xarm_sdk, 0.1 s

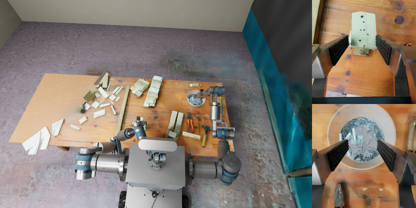R 693 -354 101, 41 1 -91, 4 -100 0, 56. L 387 155 131, 41 6 -91, 14 -99 -1, 53. Camera -159 -1 1385, 51 2 -86, 6 -100 1
right.set_servo_cartesian([692.7, -354.4, 100.7, 179.7, -23.9, 2.3])
right.set_gripper_position(507)
left.set_servo_cartesian([386.7, 155.0, 131.3, -179.7, -24.6, 8.1])
left.set_gripper_position(481)

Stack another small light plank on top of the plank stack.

right.set_servo_cartesian([690.4, -355.0, 95.2, 179.8, -23.5, 2.9])
right.set_gripper_position(522)
left.set_servo_cartesian([384.7, 159.1, 131.3, -180.0, -24.7, 9.0])
left.set_gripper_position(103)
